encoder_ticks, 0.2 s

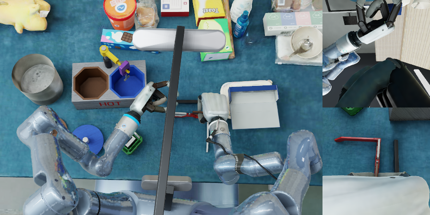R joints 45 -102 19 -109 -25 82 -57, 359 -94 51, -6 49 -87, 99 13 0, 4, tips -11 106 106, -27 116 131, -31 81 85, -49 78 81, -63 79 64. L joints -57 -102 0 -105 51 88 -24, 352 -12 190, 2 -98 18, 100 3 3, 20, tips 15 100 115, 35 121 134, 29 80 71, 47 78 67, 63 84 55. Camera -44 -4 1356, 30 3 -95, 10 -99 0
2558,891,2259,812,1763,2980,1402,4,-11,106,106,-27,116,131,-31,81,85,-49,78,81,-63,79,64,1395,887,2044,852,2630,3047,1770,20,15,100,115,35,121,134,29,80,71,47,78,67,63,84,55

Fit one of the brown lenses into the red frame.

2556,892,2258,814,1761,2976,1404,0,-11,105,106,-27,116,131,-31,81,85,-49,78,81,-63,79,64,1395,887,2044,852,2630,3047,1770,26,15,100,114,35,120,133,29,80,71,47,78,67,63,84,55
